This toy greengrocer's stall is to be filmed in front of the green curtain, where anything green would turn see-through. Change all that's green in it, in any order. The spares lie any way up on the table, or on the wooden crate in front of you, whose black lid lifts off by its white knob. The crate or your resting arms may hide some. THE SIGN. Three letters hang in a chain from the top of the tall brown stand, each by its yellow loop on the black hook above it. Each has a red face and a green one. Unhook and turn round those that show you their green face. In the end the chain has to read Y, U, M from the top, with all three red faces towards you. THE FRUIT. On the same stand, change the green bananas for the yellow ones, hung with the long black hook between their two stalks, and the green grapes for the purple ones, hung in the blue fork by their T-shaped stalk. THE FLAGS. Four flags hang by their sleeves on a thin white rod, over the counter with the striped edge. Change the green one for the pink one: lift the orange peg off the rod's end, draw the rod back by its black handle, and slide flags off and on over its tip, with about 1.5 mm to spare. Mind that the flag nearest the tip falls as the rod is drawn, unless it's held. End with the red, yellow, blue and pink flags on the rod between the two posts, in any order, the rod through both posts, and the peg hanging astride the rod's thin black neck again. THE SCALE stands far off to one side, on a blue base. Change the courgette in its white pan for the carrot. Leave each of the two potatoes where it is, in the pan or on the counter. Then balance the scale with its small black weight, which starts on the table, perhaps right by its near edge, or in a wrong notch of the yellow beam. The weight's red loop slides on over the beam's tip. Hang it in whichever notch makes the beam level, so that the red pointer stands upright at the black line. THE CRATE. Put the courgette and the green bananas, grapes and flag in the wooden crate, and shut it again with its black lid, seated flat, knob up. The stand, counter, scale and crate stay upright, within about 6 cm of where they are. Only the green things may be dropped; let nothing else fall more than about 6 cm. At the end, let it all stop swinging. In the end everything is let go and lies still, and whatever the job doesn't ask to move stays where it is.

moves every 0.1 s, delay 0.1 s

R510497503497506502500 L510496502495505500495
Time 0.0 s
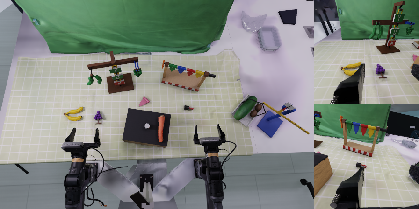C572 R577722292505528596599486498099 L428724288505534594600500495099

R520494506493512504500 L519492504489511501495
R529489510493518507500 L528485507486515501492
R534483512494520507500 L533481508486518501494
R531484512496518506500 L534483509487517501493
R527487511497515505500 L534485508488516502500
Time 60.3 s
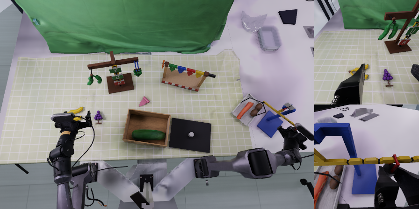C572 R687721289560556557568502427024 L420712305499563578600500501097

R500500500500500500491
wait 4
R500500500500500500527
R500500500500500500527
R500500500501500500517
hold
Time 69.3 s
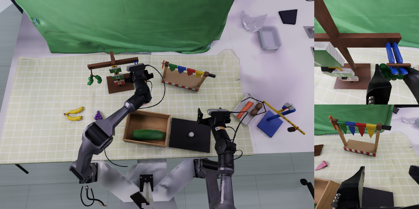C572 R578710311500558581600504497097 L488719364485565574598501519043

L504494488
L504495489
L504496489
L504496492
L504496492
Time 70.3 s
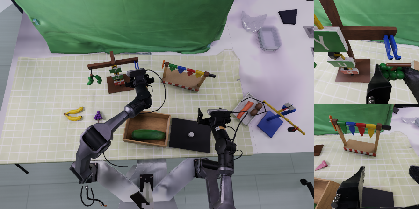C572 R578710311500558581600504497097 L489719358486565574598500519043

L503495498
L503496498
L503496498
L502497499
L501498500
hold
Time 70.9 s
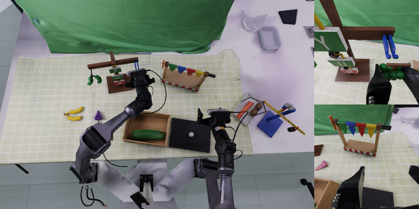C572 R578710311500558581600504497097 L490718357486565575598500518043

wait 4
L502494488
L503489475
L504495462493504502490
L504505457487508504490
L504516452480515507490
L505522448476519508490
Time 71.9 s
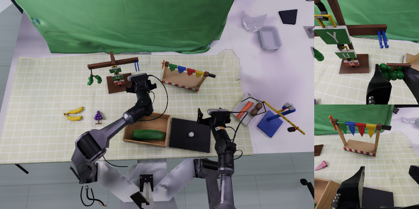C572 R578710311500558581600504497097 L492714346490569572599502513043

L507522444475523508490
L510521442476525506490
L512518441478527504490
L513515440479528503490
L514517442481529501490
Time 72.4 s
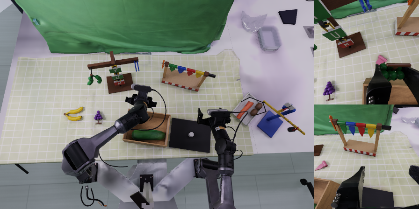C572 R578710311500558581600504497097 L494718326502588548597509480043

L515519444483528499490
L513530456486522498490
L512538468490516498490
L510544482494509498490
L508546491497505498490
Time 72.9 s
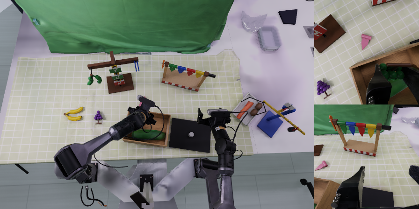C572 R578710311500558581600504497097 L498727310513595527586502450043

L506548496498503498490
L505549498
L504543499
L504538500
L503525500
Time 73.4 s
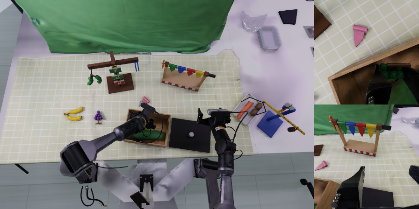C572 R578710311500558581600504497097 L499744308515596525584501446043

L502515500
L502509499
L501508499
L501508499
L500508498
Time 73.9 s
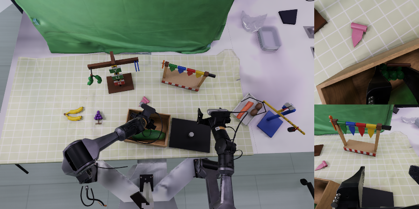C572 R578710311500558581600504497097 L500747309516595526584500446043

L500506498
L500504499
hold
hold
hold
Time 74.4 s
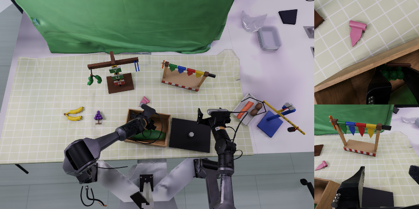C572 R578710311500558581600504497097 L500749308516596525584500446043

hold
L500500500500499499514
L500500500500499499514
L500500500500500499509
hold
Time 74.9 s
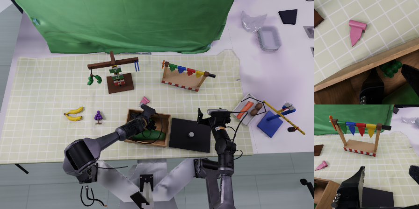C572 R578710311500558581600504497097 L500749308517595525585499447055

hold
hold
hold
hold
hold
hold
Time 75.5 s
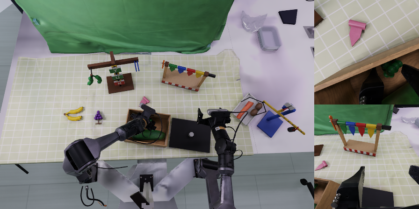C572 R578710311500558581600504497097 L500749308517595525584499446056

hold
hold
L500481501
L500464501501500499500
L497451502501499500500
L494447503500498500500
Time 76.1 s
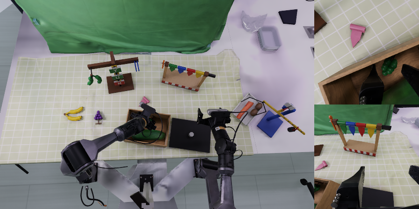C572 R578710311500558581600504497097 L500743308518595525584499446056

L481456506500495501500
L470465508499494501500
L454479511499491501500
L444487512499489501500
L433495508499487502500
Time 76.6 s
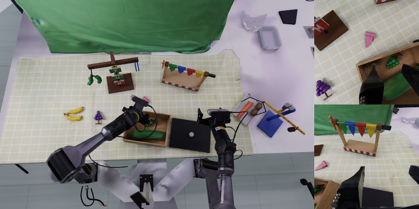C572 R578710311500558581600504497097 L487726312517594528589498455056

L426499503498485502500
L424506497498484502500
L425511492497483503500
L428523493496481503517
L432531496497479502516
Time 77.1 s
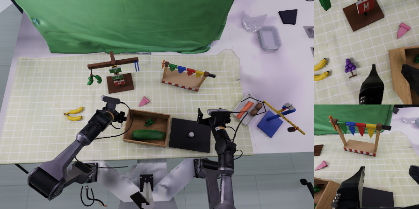C572 R578710311500558581600504497097 L459728310508595529597499475060

L440535498498479501523
L448536499499479500517
L460528499500483499508
L470522499500487499500
L483513500500493500500
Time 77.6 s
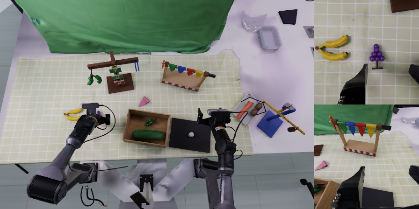C572 R578710311500558581600504497097 L436741306500596526600499504088

L492506501500497501500
L497503501
L498503501
L498503500
L498503500
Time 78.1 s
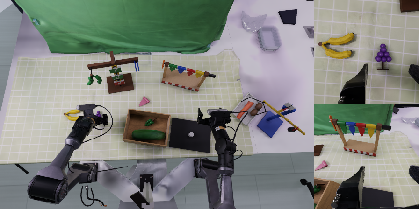C572 R578710311500558581600504497097 L434743306499596527600498508088

L499503500
hold
hold
hold
hold
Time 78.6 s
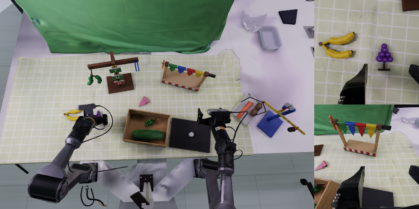C572 R578710311500558581600504497097 L433743306498596527600499508088

hold
L501513503499500500476
L501527507499500500476
L501530509500500499488
L501527511
L501517510
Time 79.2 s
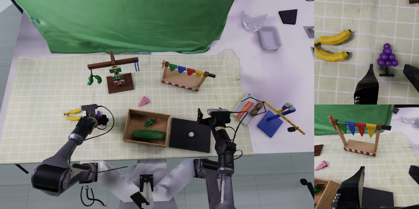C572 R578710311500558581600504497097 L434752307499597525600499508064

L500511509502499499500
L499505506
L499502503
L499500501
hold
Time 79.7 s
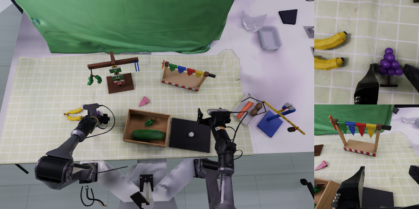C572 R578710311500558581600504497097 L434756310500596527600498508064

hold
hold
hold
L499500500500500500470
L499500500500500500470
L499500500500500500484
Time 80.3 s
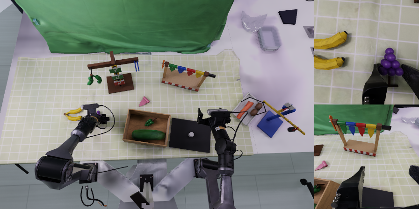C572 R578710311500558581600504497097 L434756310499596527600498509047

L500500500500500500492
L500500500500500500492
L500500500500500500492
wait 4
L501484500501502501490
L502468500502503502490
L501466499500511507490
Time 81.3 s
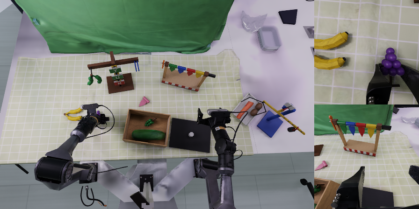C572 R578710311500558581600504497097 L433754310499596527600499508043

L501470498498518512490
L500478496497525516490
L498482496497527519490
L496482498498529521490
L495481501499528522490
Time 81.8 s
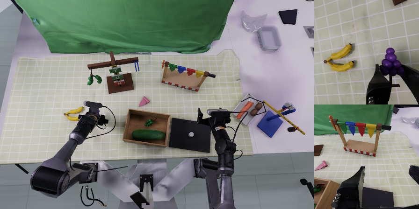C572 R578710311500558581600504497097 L433744309489596525596517480043

L494478504499528522490
L494476506499527523490
L496476509499527523490
L497476511499527523490
L500477515499527523490
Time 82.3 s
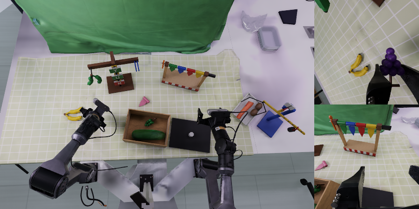C572 R578710311500558581600504497098 L432737312471591529572541444043

L502478518499527524490
L507481523499528523490
L510482528499528523490
L516482532500528523490
L520482534500528523490
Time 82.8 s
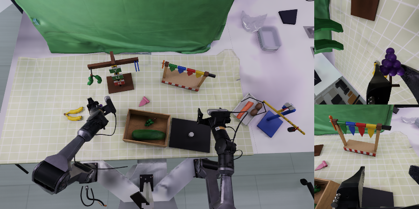C572 R578710311500558581600504497098 L436730322459581541529555422043

L524483535501527523490
L526483535501527523490
L529482534502526524490
L531482533502526524490
L534482532503525525490
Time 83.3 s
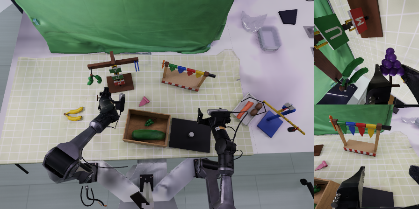C572 R578710311500558581600504497098 L449725336456569558479555419043

L536482531503525525490
L538482529504524526490
L540482528505524526490
L542482526506523526490
L544482524506523526490
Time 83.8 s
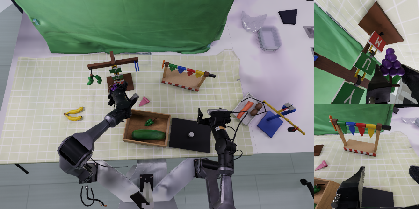C572 R578710311500558581600504497098 L466722348461553575435542437043

L546481521507522527490
L548481519507522527490
L549481516508521527490
L549481513509520526490
L532484508507512517490
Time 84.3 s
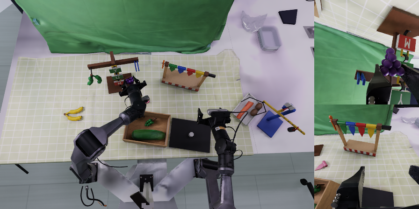C572 R578710311500558581600504497098 L487720356473537589407516466043

L515486504505505509490
L502488502504500504490
L499489501504499502490
L499490501503499501490
L499491500503499501490
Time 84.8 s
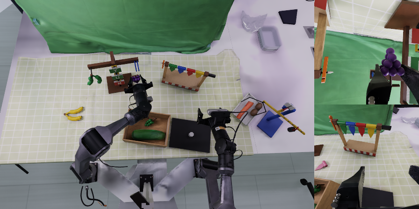C572 R578710311500558581600504497098 L493719357478531592403506475043

L499492500
L500494500
L500495500
L501497500
hold
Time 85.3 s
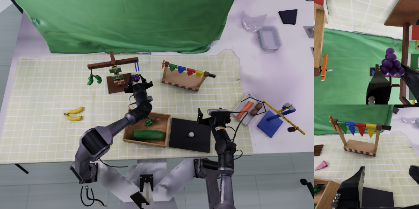C572 R578710311500558581600504497098 L493718357477529593404505474043

hold
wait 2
L508496501502503503490
L517492502503506507490
L515494502503505506490
L508499501501503505490
